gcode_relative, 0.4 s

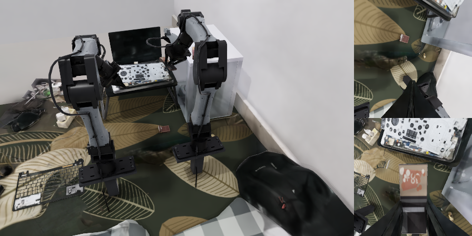R 310 -153 395, 38 35 -85, 34 -91 -23, 34. L 269 64 349, 10 -57 -82, 23 -79 57, 0. Camera -610 113 942, 70 -23 -67, -30 -95 1

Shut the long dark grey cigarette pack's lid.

T1 G91 G1 X14.5 Y-38.6 Z34.7 A-4.1 B-0.3 C-10.1 S30.8
T2 G91 G1 X0.1 Y-0.3 Z0.2 A0.0 B0.0 C-0.1 S0.0
